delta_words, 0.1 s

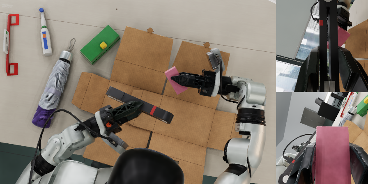R 95 769 208, -99 1 17, 7 92 37, 37. L 5 744 130, 91 -13 40, 21 96 -16, 23. Camera 922, 0 98 22, 100 0 0

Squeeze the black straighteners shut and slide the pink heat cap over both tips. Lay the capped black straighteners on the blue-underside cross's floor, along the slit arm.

R down 1 tipaway 0 close 37 L right 36 down 16 near 14 tipaway 7 cw 8 tipleft 2 close 17
